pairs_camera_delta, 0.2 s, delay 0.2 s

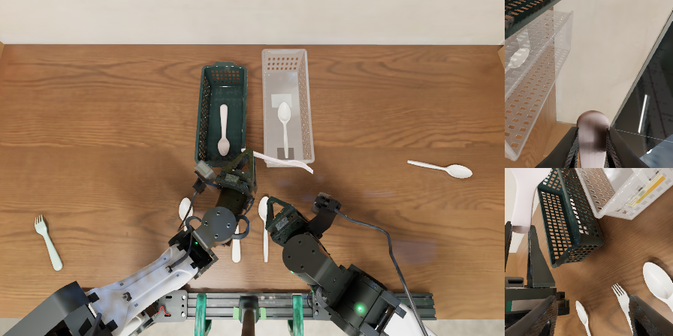R 56 83 581, -36 -56 75, 59 48 65, 52. L -6 -26 592, 33 -88 34, -16 -40 -90, 21. Camera 750, 0 -27 -96

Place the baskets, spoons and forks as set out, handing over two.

R: position x=+17 y=-24 z=-24 rotation rx=+14.8 ry=-4.6 rz=+17.0 grip=+1 | L: position x=+10 y=+4 z=-3 rotation rx=+2.4 ry=+1.8 rz=-6.0 grip=-21
